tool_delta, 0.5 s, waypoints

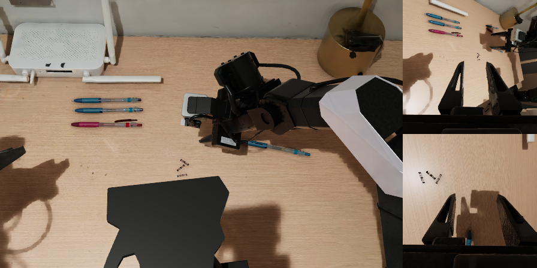R 31 781 405, -50 83 25, 11 -23 97, 54. L -264 635 279, 57 47 68, 74 -66 -17, 30. Camera 851, 2 90 44, 100 -3 0

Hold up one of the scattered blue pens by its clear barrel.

R370497435517495523501 L500500500500500500501
